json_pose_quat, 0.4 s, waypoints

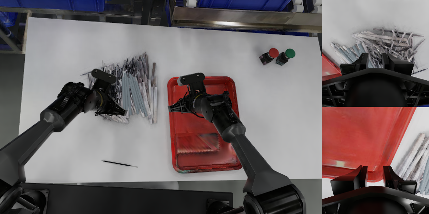R 360 -155 87, 28 14 -95, -34 94 4, 27. L 323 100 79, 16 -24 -96, 32 93 -18, 29. Camera 149 23 863, 23 -12 -97, 7 -99 14
{"right": {"position": [0.360, -0.155, 0.087], "rotation": [0.150, -0.169, 0.973, 0.047], "gripper": 0.027}, "left": {"position": [0.323, 0.100, 0.079], "rotation": [0.099, 0.154, 0.977, -0.106], "gripper": 0.029}}

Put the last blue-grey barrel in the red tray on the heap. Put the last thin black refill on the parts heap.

{"right": {"position": [0.369, -0.274, 0.077], "rotation": [0.174, -0.201, 0.963, 0.039], "gripper": 0.028}, "left": {"position": [0.254, 0.085, 0.079], "rotation": [0.073, 0.463, 0.880, -0.081], "gripper": 0.040}}
